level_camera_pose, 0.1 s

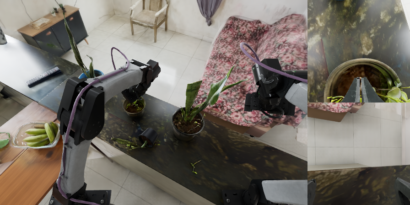R 437 492 333, 53 82 23, 81 -41 -41, 89. L -116 578 462, -42 85 32, 65 3 76, 2. Camera 692, 0 80 59, 100 0 0
R609623333553582523581459459089 L471644366458585532565503576002

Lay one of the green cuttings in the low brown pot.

R609623333553582523581459459090 L472647367459585533565501576000
